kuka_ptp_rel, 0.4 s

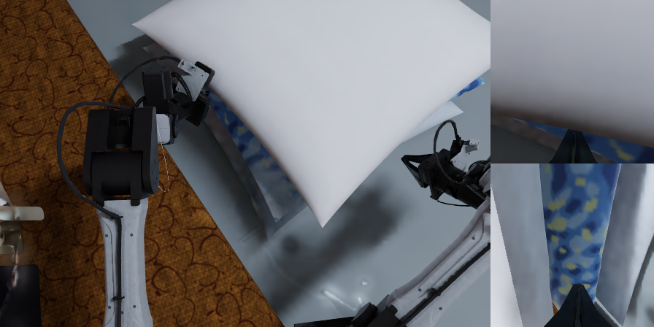R joints -51 152 74 -6 -55 7, 348 -387 298, 67 46 -57, -46 -34 -82, 0. L joints -5 161 93 22 28 24, 569 48 298, 58 -53 -62, -66 -75 2, 0. Camera 57 -4 1264, 32 -2 -95, -11 -99 -2

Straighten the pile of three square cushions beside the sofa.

R: PTP_REL {A1 0.01, A2 -0.26, A3 0.05, A4 -0.32, A5 0.11, A6 -0.06}
L: PTP_REL {A1 -0.04, A2 0.24, A3 0.06, A4 0.27, A5 0.03, A6 -0.08}
